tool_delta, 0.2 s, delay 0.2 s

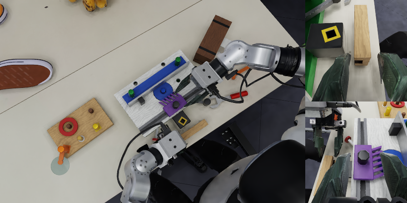R 83 640 174, -70 50 -51, -59 -1 80, 37. L 88 733 75, 69 56 45, 55 -1 -83, 33. Camera 771, 1 97 25, 100 -1 0

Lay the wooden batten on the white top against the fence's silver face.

R507499490500501500501 L498499510500500501499
